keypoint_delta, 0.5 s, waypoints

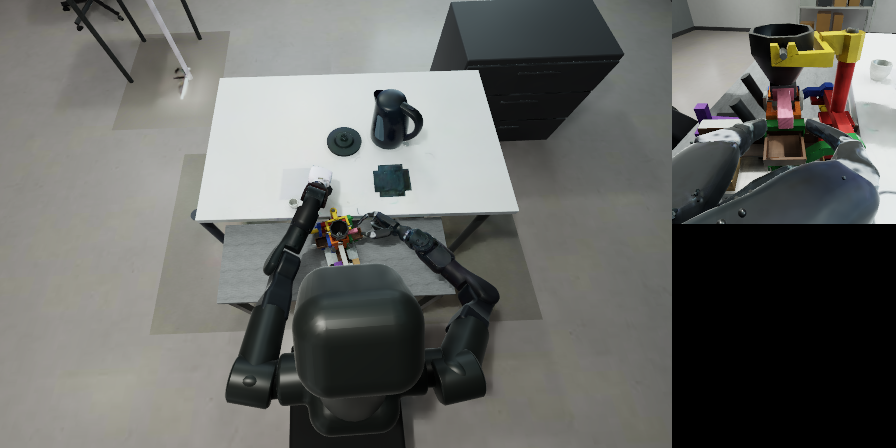R 75 1023 428, -94 25 -24, -24 1 97, 32, tips -1 98 167, -3 152 182, -10 98 117, -31 99 119, -48 100 120. L -63 1033 604, -17 98 5, 31 0 95, 16, tips -6 113 157, -7 158 166, 8 110 110, 33 113 109, 41 114 111. Camera 1092, -1 92 40, 100 2 0

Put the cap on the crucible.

R500500500501500495499500504t500501500i500500500 L512391380534496516526500560t500500500i500501500
